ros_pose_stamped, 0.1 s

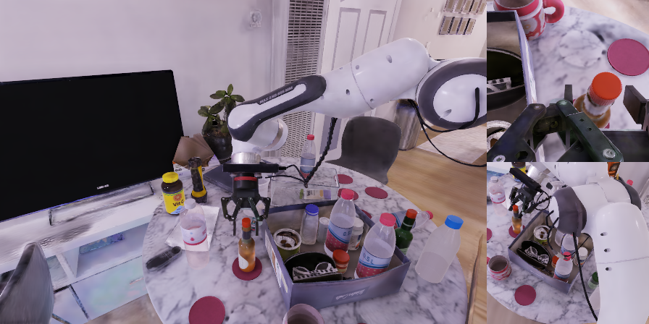R 618 280 140, -49 52 -70, 72 69 0, 56. Camera 280 617 600, 63 -63 -46, -71 -70 -2
pose: {position: {x: 0.6184, y: 0.2798, z: 0.1400}, orientation: {x: -0.363, y: -0.848, z: -0.153, w: 0.354}}
gripper: {position: 0.0563}

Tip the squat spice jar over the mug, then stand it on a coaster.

pose: {position: {x: 0.6149, y: 0.2792, z: 0.1380}, orientation: {x: -0.361, y: -0.849, z: -0.148, w: 0.356}}
gripper: {position: 0.0558}
